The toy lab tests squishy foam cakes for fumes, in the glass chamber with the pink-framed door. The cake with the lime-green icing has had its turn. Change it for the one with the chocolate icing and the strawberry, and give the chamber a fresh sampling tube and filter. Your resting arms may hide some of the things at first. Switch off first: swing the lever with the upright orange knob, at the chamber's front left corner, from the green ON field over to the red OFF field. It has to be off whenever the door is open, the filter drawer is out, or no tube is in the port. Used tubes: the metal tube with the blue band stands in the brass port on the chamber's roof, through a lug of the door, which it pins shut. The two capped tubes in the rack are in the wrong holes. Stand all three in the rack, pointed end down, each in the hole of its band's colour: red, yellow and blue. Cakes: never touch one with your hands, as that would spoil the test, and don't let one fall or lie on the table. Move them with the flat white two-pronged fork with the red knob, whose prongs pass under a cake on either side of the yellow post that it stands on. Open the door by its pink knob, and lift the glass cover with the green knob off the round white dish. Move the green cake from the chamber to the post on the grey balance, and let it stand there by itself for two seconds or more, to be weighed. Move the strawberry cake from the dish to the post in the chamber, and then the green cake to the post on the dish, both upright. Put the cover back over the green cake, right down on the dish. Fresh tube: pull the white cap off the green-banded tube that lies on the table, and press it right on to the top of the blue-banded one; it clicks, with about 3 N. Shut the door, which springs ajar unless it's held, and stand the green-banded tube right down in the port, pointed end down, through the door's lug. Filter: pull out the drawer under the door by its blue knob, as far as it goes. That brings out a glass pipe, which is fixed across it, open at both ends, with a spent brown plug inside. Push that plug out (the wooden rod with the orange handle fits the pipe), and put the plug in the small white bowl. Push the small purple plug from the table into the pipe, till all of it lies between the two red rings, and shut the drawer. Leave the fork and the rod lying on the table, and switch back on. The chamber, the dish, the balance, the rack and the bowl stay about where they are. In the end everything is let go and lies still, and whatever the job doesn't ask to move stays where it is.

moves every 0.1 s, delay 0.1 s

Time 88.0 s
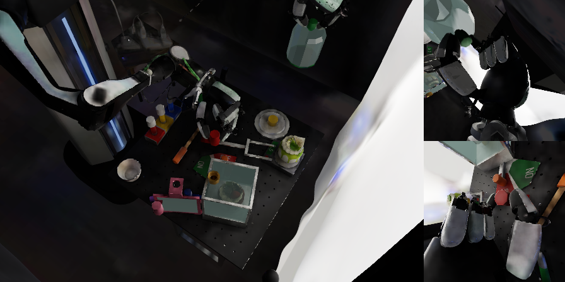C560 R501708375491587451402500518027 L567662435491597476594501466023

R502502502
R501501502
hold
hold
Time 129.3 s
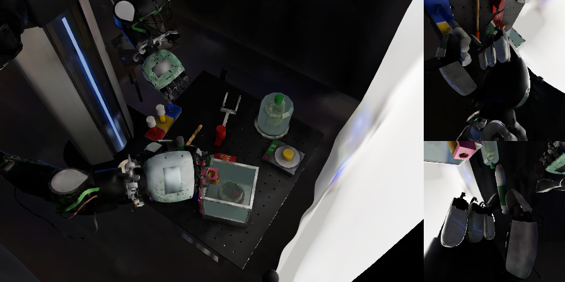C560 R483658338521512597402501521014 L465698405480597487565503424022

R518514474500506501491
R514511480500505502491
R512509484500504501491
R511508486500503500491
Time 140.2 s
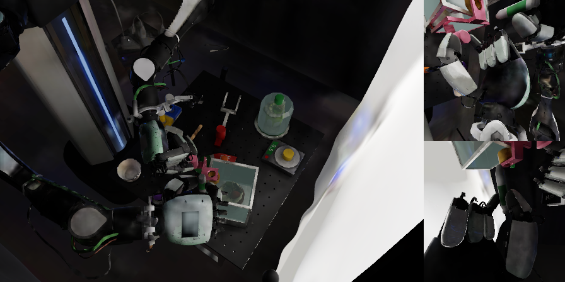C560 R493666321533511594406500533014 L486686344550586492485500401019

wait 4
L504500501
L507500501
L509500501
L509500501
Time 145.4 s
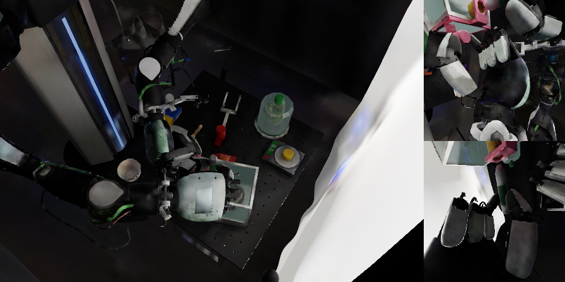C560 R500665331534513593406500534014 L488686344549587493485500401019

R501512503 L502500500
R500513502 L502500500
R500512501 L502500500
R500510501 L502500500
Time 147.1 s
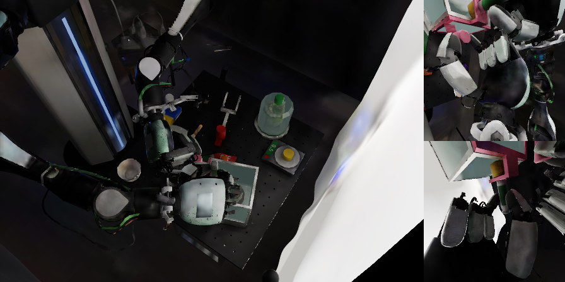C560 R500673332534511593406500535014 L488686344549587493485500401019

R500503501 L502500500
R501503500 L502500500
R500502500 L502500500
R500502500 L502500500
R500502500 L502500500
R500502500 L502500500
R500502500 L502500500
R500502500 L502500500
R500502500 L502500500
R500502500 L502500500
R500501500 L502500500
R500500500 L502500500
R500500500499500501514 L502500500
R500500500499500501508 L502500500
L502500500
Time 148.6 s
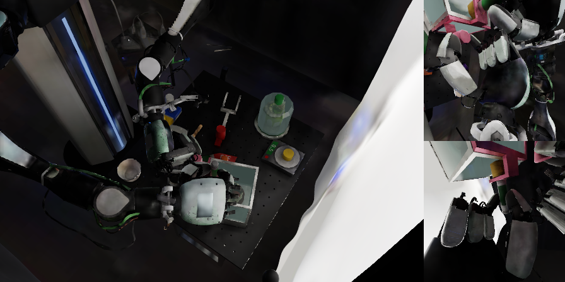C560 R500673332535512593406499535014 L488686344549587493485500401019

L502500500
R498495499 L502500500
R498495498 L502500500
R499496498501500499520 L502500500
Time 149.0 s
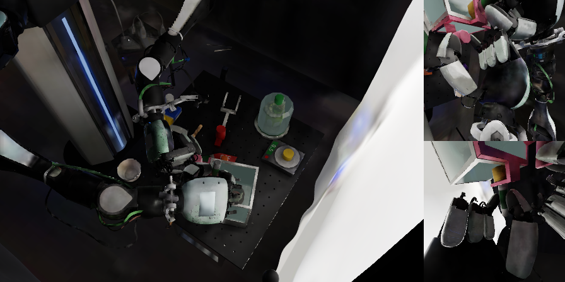C560 R501675332534515593406499535014 L488686344549587493485500401019

R499497499501500499520 L502500500
R499498499501500500516 L502500500
R499499498500500500511 L502500500
R500499499499500500508 L502500500
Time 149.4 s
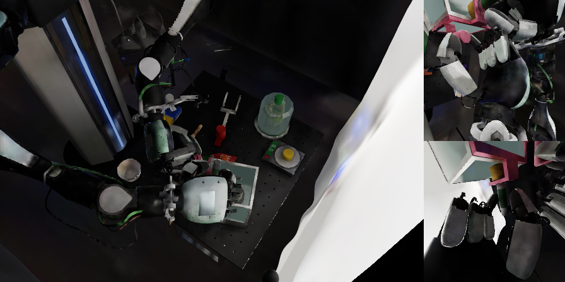C560 R501674333533514593406499534027 L488686344549587493485500401019

R500499499500500500506 L502500500
R500499499500500500505 L502500500
L502500500
L502500500
L502500500
L502500500
L502500500
L502500500
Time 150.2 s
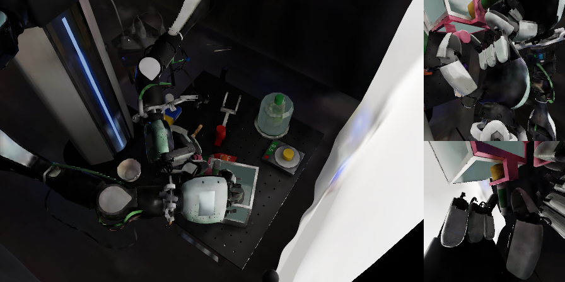C560 R500674332533514593406499534029 L488686344549587493485500401019

L502500500
L502500500
L502500500
L502500500
L502500500
L502500500
L502500500
L502500500
L502500500
L502500500500500499525
L502500500500500499525
R495498487 L502500500500500499517
R490495473 L496501501500501501512
R485494470496498497506 L493501499500502501508
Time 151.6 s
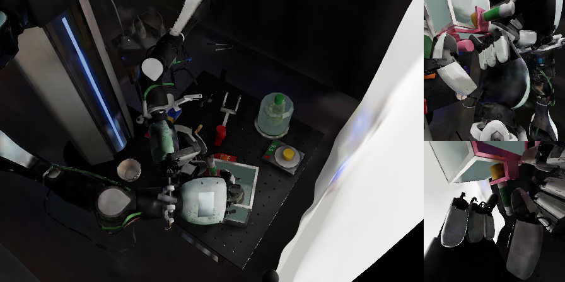C560 R499673331532514594405499532029 L491686345551586494487500401031

R482495476491496495506 L494500499500502501506
R481496492490494494505 L498485502499500502505
R482497502489492493505 L500470504499499504505
R485498507492493495505 L502465503498498503505
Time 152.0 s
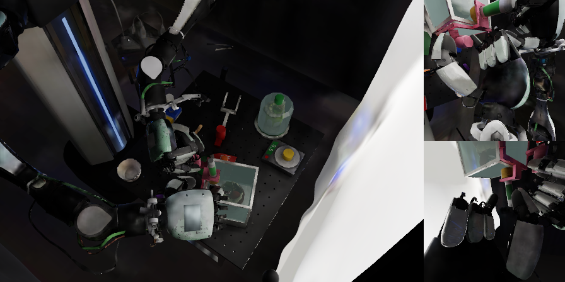C560 R493672323528525593404509527031 L489684345548587494485501401034

R482499509490492494500 L510471511496494507500
R480499509487491492500 L512481519496492514500
R477498511487490492500 L515487525496490517500
R476499510486490492500 L518486527495489516500
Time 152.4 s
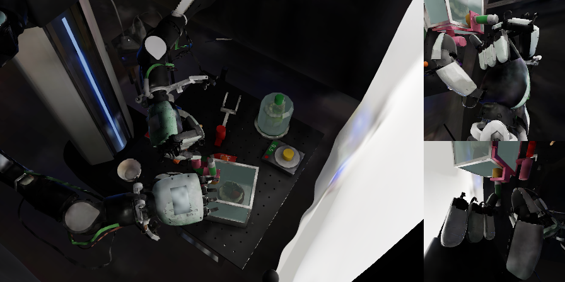C560 R487672326520538590403523512031 L491675349536593493492495400034

R476499510486490492500 L519487528495489515500
R476499510486490492500 L519489530496490516500
R476499510486489492500 L520492532496490516500
R475499510486489493500 L521493534495489516500
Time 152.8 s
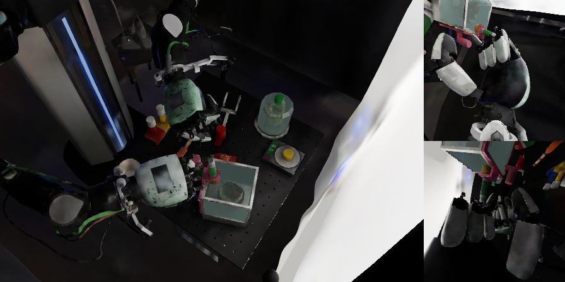C560 R479672330513556582406534491032 L496671359515598491507490401034

R477499510485490492500 L522496536496489516500
R478500510485490492500 L522497537496489517500
R481502510486490492500 L522498537495489517500
R485506508485489492500 L523499538495489516500
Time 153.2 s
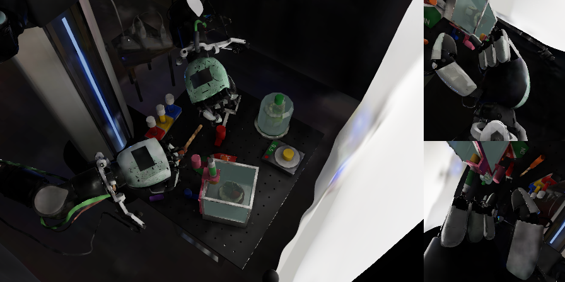C560 R472672333509572569413540470032 L502670372494599487522489403034

R489511507486489493500 L522503537495489517500
R493514507486490493500 L521505535495488517500
R498519506486490493500 L520509533495488517500
R502522506486489493500 L518512532496489517500
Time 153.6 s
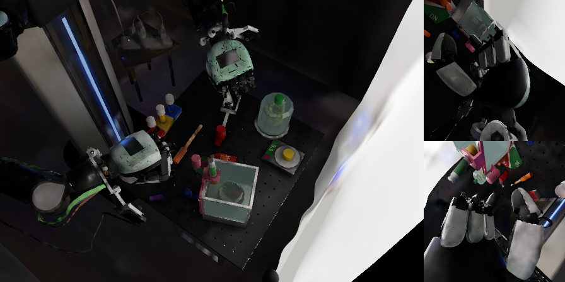C560 R469676335510585552425541449032 L508672384473594479537490408034

R505526505486489494500 L517517530496489517500
R509528507486488494500 L517520529496489517500
R510529505486489494500 L517522528496489516500
R510529505487489494500 L517522528496489516500
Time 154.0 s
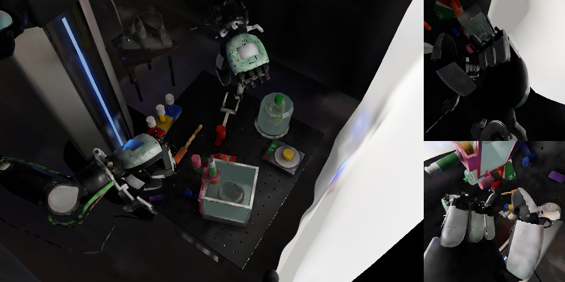C560 R471685335514593533438535430032 L512678394455584470550495414034

R510529505487489494500 L513514519498492510500
R510529505486489494500 L508505510500496503500
R510530505486489494500 L503500502
R511530506486489493500
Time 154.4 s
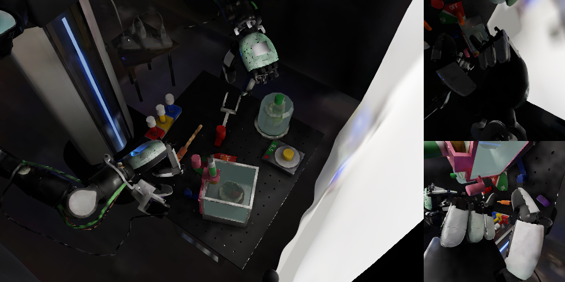C560 R475695335521597515453524415032 L516683400448578464558500418034

R506520505492493497500
R505518505493494498500
R507517503491493495500
R506518502492494496500
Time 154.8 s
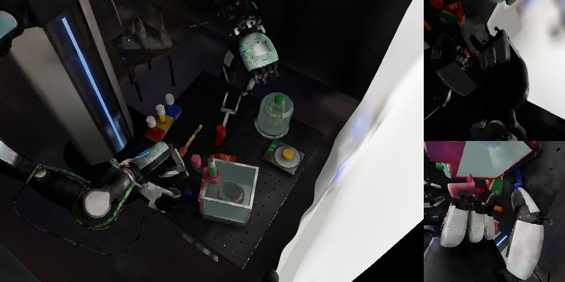C560 R479702336528596503464514408032 L516683400449578464558500418034

R503513503496496499500
R503510503496497499500
R504509501495497497500
R503510502495497498500
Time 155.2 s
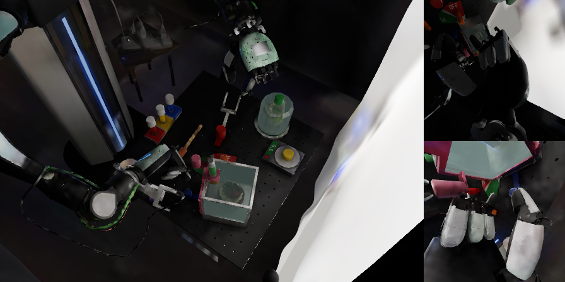C560 R480706336532595497470508405032 L516683400449578464558500418034

R503511502496497499500
R503510502496497498500
R503509501496497498500
R502509502497497499500
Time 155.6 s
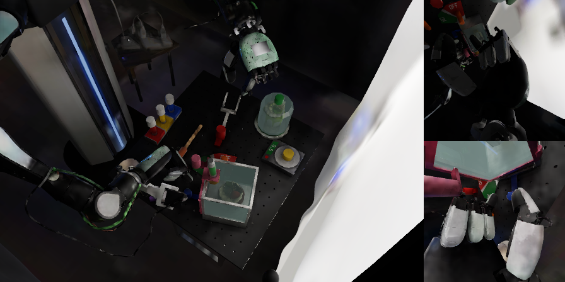C560 R481709336535593493474502403032 L516683400449578464558500418034

R502506501
R501503501
hold
hold
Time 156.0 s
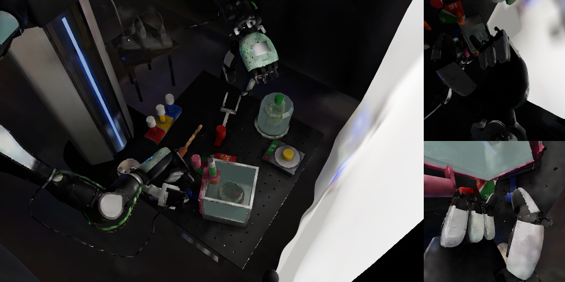C560 R482711336536593491476500403032 L516683400449578464558500418034

hold
R500507500
R501512500
R500514500
R501512501
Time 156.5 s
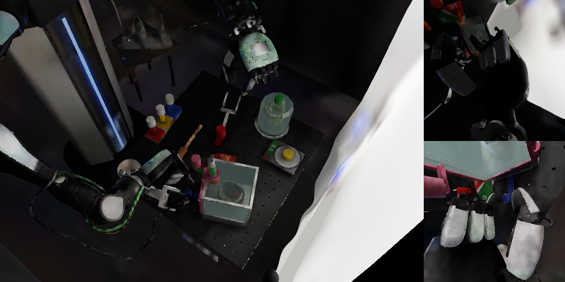C560 R482713336536593491476500403032 L516683400449578464558500418034

R501510501
R501508501
R500507501
R500508501
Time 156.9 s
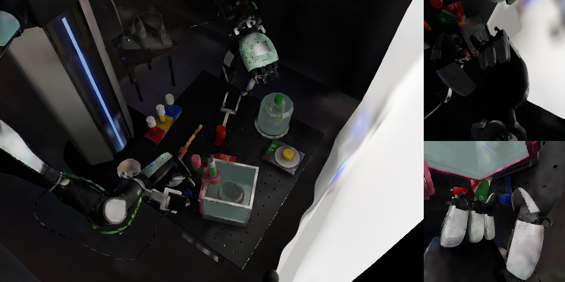C560 R482717336536593491476500403032 L516683400449578464558500418034

R500508501
R500506501500499500466
R500503501500499500466
R500501501500500500482
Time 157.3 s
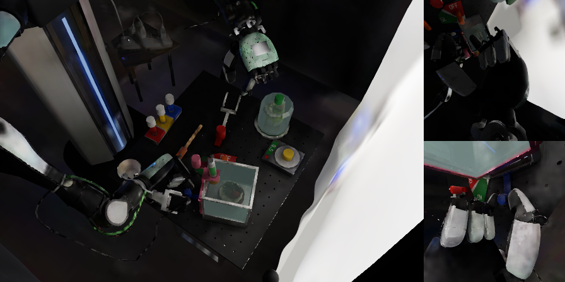C560 R482719336536593492477500403020 L516683400449578464558500418034

R500500499500500500486
R500500499500500500486
R500500499500500500486
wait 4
R489500502
R479500505
R472501505
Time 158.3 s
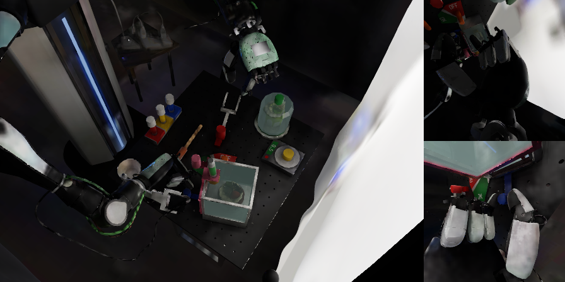C560 R481719337537593492477501403018 L516683400449578464558500418034

R473500505
R479500503
R483500503
R485500503
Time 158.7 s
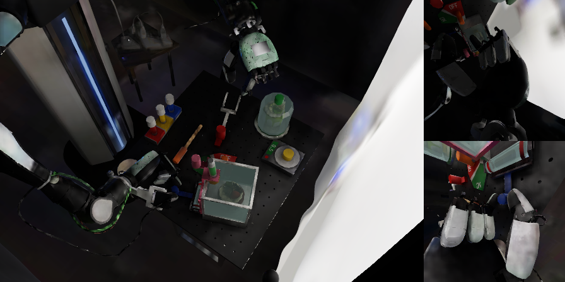C560 R473719339537592492477501403018 L516683400449578464558500418034

R487500502
R489500501
R491500501
R491500501
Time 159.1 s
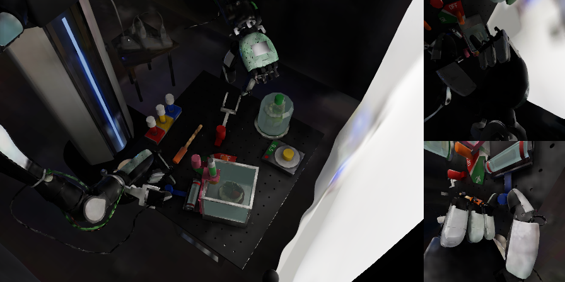C560 R469719340537593492477500403018 L516683400449578464558500418035

R491500501
R490500502
R493500501
R496500500
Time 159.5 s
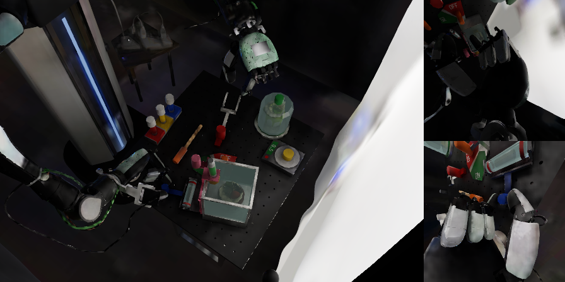C560 R467719340537592492477500403018 L516683400449578464558500418035

R497500500
R497500500
R497500500
R497501499
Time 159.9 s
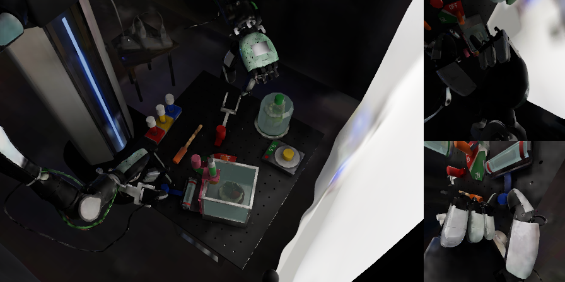C560 R466719340537592491477500403018 L516683400449578464558500418035

R498501499
R498500499
R498500499
R498500499
R498501499
R498501499
hold
R498500499500500501520
R498500499500500501520
R498501499499500501515
R504499500499500498509
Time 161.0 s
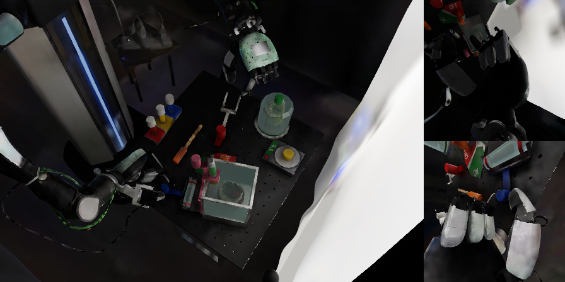C560 R465719340535593492477500403024 L516683400449578464558500418035

R504499501500500498507
R504499502501500499505
R503500503501500499505
R502500502500500499505
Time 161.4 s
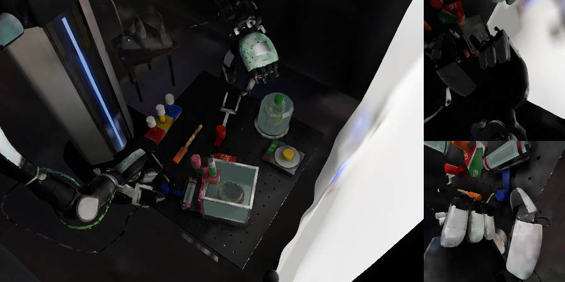C560 R465719340535593491477500403027 L516683400449578464558500418035

R502486505501506503506
R503471507502512505506
R504469509501514505505
R503477508501516506505
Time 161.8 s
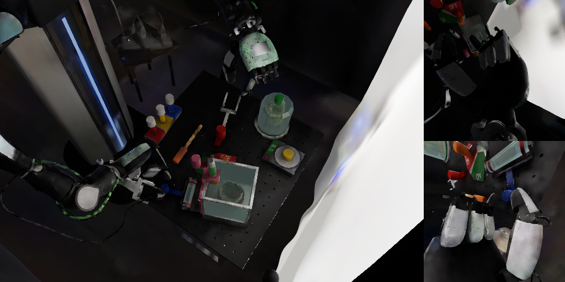C560 R466715342528595490467500406029 L516683400449578464558500418035

R503485509501516507505
R504488510501516507500
R506488511501516505500
R506489511501517504500
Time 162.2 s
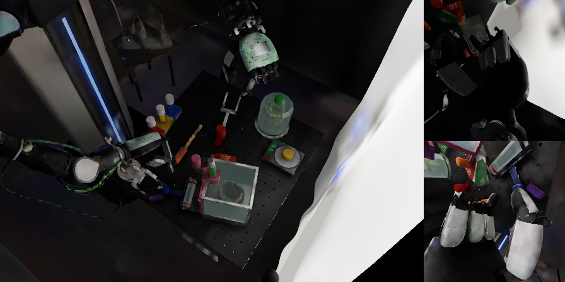C560 R467710345514598488446497416029 L516683400449578464558500418035

R505491511502517504500
R504491511503517504500
R504492511503517503500
R505492511503517502500
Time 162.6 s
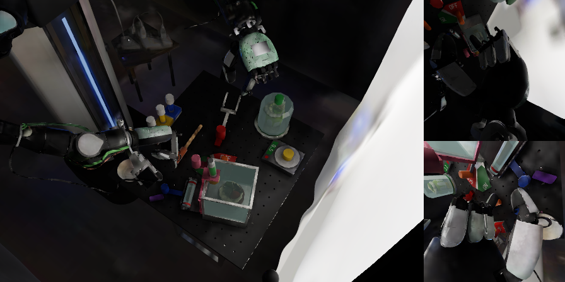C560 R468708349504599490427496432030 L516683400449578464558500418035

R504495511504518503500
R505497512504517503500
R505499514505516503500
R505501515505516503500
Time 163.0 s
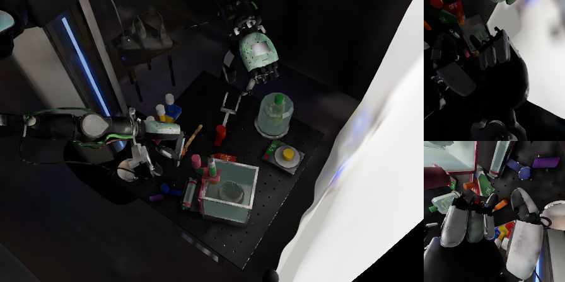C560 R469706351497600495412495453030 L516683400449578464558500418035

R505502514504517502500
R506503514503516502500
R505505515503516502500
R505506516504517502500
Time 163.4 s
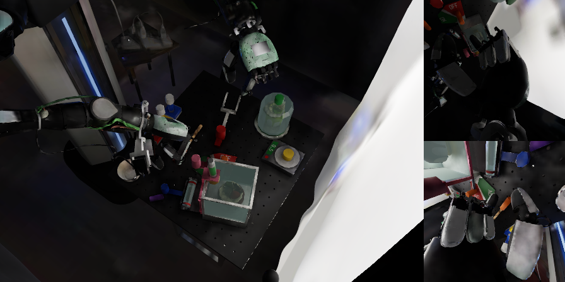C560 R470707354493600503403494478030 L516683400449578464558500418035

R505507515502516501500
R506508516502516500500
R506509516502516499500
R506510516502516499500
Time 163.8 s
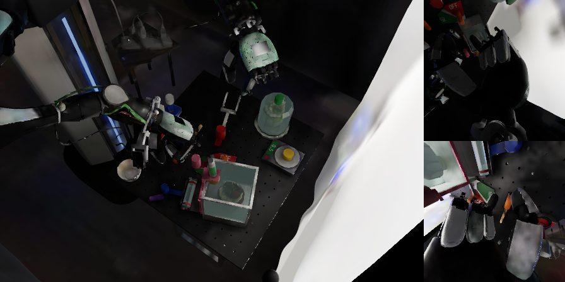C560 R472710359494599510400494503030 L516683400449578464558500418035

R505510515502517499500
R504510514502517498500
R504506511500509499500
R503506510500508499500
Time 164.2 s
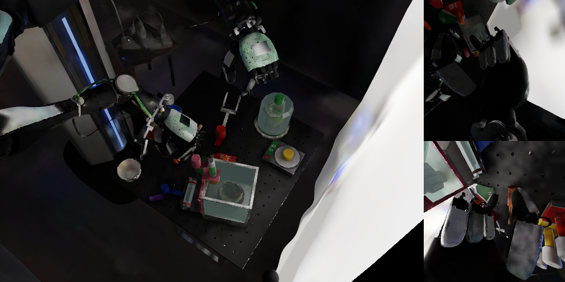C560 R473713363499599514404496526030 L516683400449578464558500418035

R503506509501510498500
R502507508501510499500
R502506509501510499500
R502506508501510498500
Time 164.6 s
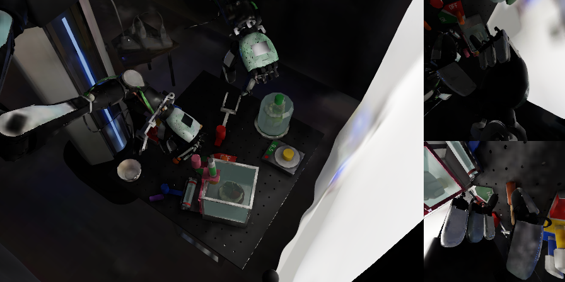C560 R474715365504599515408498540030 L516683400449578464558500418035

R502506509501510498500
R501505507500507499500
R501503505
R501502503
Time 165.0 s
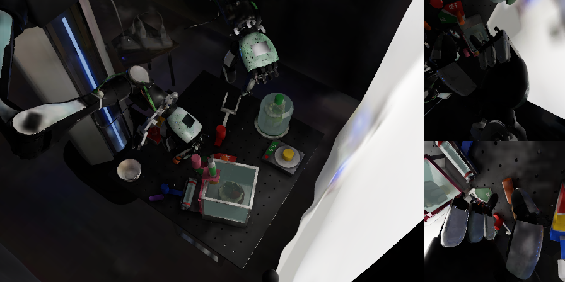C560 R475716367508599515414499550030 L516683400449578464558500418035

hold
hold
hold
R499507501
R499511502501501500500
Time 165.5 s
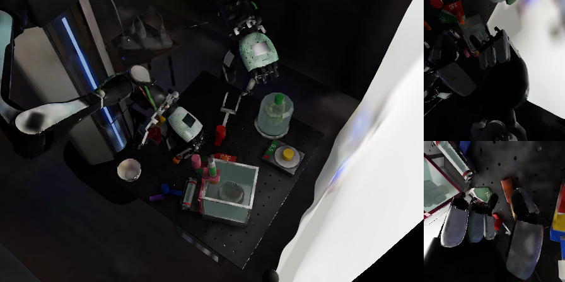C560 R475717368508599515414500551030 L516683400449578464558500418035

R499512502
R500510501
R500508501500501500500
R500506501
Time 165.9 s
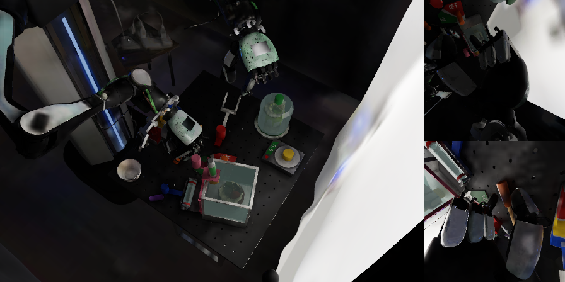C560 R474721368508598516415499552030 L516683400449578464558500418035

R500506501
R501507501
R500507501
R500504501500499500468
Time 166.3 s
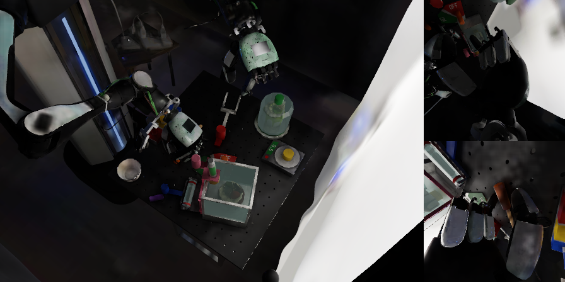C560 R474723368509598515415499553030 L516683400449578464558500418035

R500504500500500500468
R500504499500500500483
R499502499500500500488
R499502499500500500488
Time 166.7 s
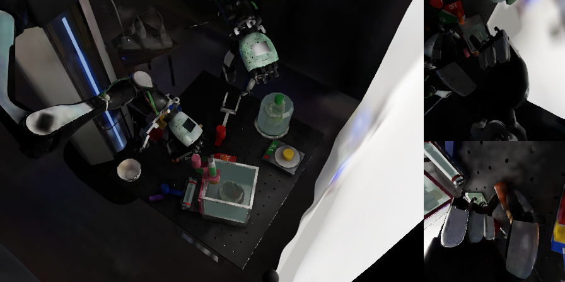C560 R475723368509598515415500553016 L516683400449578464558500418035

R499503499500500501488
R499502499
R500502499
R500502499
R500502499
R499502499
R499502499
R499502499
R500502499
R500502499
hold
R499502499
R499502499
R500502499
R500488499
R499474499
R497465490500499497490
R496461479498497494490
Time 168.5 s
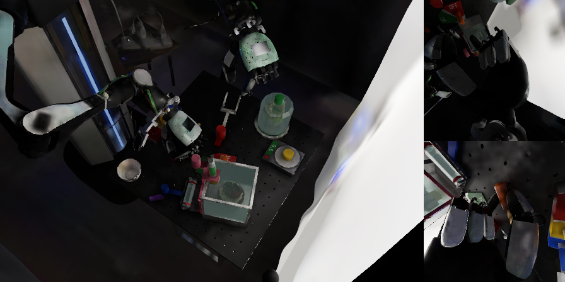C560 R474720368507598516415497552016 L516683400449578464558500418035

R490474466497497494490
R487486460497497493490
R484492456496497493490
R487495470497499497490
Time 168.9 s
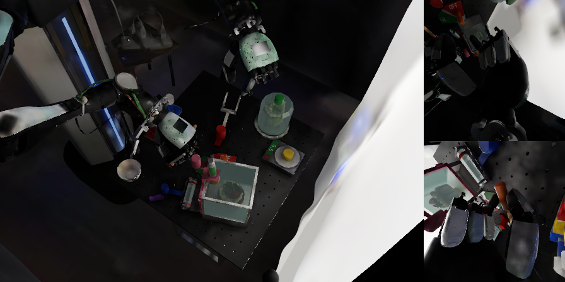C560 R472712358515598514412507547016 L516683400449578464558500418035

R489495469497499497490
R492494467498496495490
R490494460496495495490
R490495468496499498490
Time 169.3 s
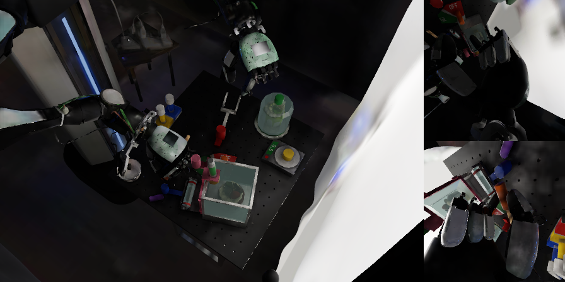C560 R468712348520597514410512542016 L516683400449578464558500418035

R494495468496500498490
R499496465498498496490
R499496460497497496490
R496495467496500498490
